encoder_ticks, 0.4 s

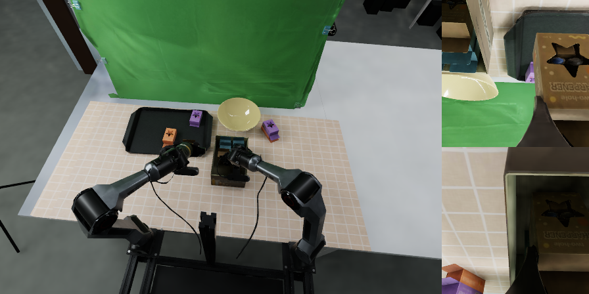R joints 44 110 -77 -26 48 -117, 339 -35 79, 40 -3 -91, 1 100 -3, 54. L joints -37 77 -53 39 42 118, 321 162 197, 67 0 -74, -1 100 -1, 45. Camera -170 11 982, 54 3 -84, 8 -100 2
2553,3304,1170,1755,2592,717,54,1630,2925,1442,2494,2523,3389,45

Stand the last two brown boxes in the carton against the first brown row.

2560,3243,1188,1693,2576,780,53,1630,2925,1442,2494,2523,3389,41
